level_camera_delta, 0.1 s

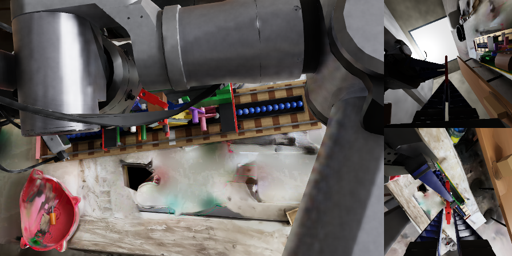R -183 539 219, -12 95 30, 50 -20 84, 26. L -212 540 238, 99 12 3, -12 95 30, 8. Camera 855, -16 95 27, 99 17 0

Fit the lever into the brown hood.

R500498500500500500501 L500500500500500500492
